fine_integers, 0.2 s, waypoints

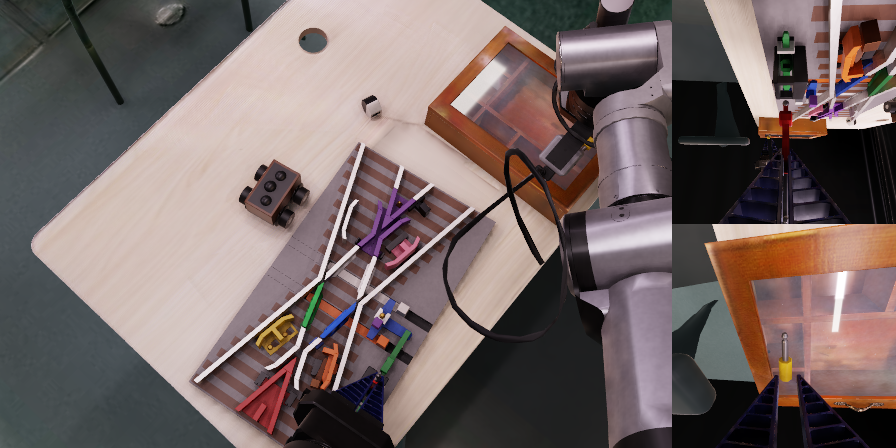R 402 -614 81, -2 -23 -97, 96 26 -9, 20. L 244 -154 122, 36 -69 -63, 89 46 0, 6. Camera 169 -56 1024, 29 -16 -94, -48 -88 0
40228,-61413,8076,18127,24008,-2983,2048,24426,-15368,12211,11993,19829,-5717,629

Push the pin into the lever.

40162,-61695,7635,18138,24008,-2988,1970,24418,-15372,12210,11996,19811,-5712,0
